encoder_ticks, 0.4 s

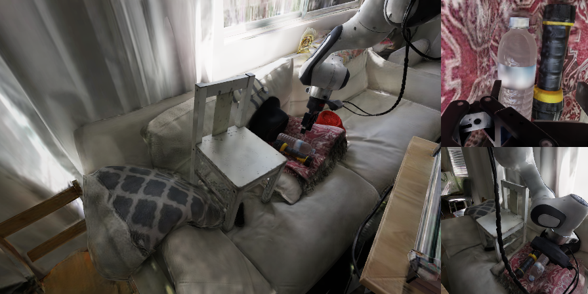R joints -23 64 -10 -89 38 135 -62, 524 -270 225, -2 34 -94, -1 94 35, 78. Camera 253 614 892, 52 -54 -67, -74 -67 -4
1785,2781,1934,1035,2485,3588,1346,78

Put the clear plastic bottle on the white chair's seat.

1783,2910,1950,1151,2505,3627,1367,78
